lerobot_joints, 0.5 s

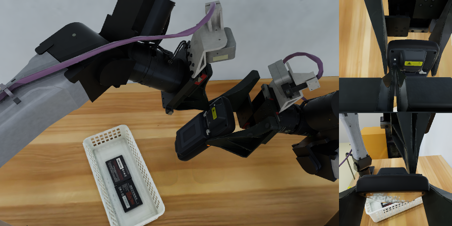R joints 33 70 29 65 -54 23, 190 -36 292, 3 97 23, 100 -1 -7, 75. L joints -46 90 97 -46 38 22, 216 -26 314, -2 -87 -50, -100 -2 7, 0. Camera -64 74 723, 54 -7 -84, -7 -100 3
{"right_j1.pos": 32.8, "right_j2.pos": 70.3, "right_j3.pos": 28.9, "right_j4.pos": 64.6, "right_j5.pos": -53.5, "right_j6.pos": 23.0, "right_grip.pos": 86, "left_j1.pos": -45.7, "left_j2.pos": 90.2, "left_j3.pos": 96.6, "left_j4.pos": -45.6, "left_j5.pos": 38.1, "left_j6.pos": 22.3, "left_grip.pos": 0}

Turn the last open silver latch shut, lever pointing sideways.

{"right_j1.pos": 32.6, "right_j2.pos": 70.1, "right_j3.pos": 28.7, "right_j4.pos": 64.2, "right_j5.pos": -53.1, "right_j6.pos": 23.1, "right_grip.pos": 39, "left_j1.pos": -45.9, "left_j2.pos": 90.1, "left_j3.pos": 94.5, "left_j4.pos": -45.1, "left_j5.pos": 38.5, "left_j6.pos": 21.4, "left_grip.pos": 0}
